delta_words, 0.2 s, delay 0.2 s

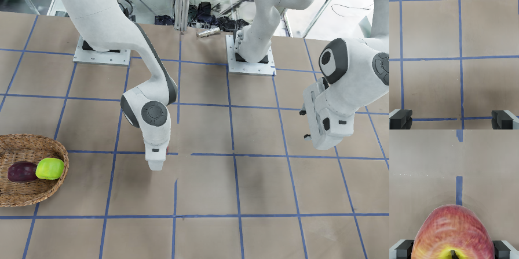R -50 787 261, -1 100 0, 1 0 -100, 70. L 430 580 288, 0 100 1, -2 1 -100, 77. Camera 847, 11 91 40, 99 -12 0

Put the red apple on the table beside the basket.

R right 1 tipaway 0 open 8 L right 0 open 1
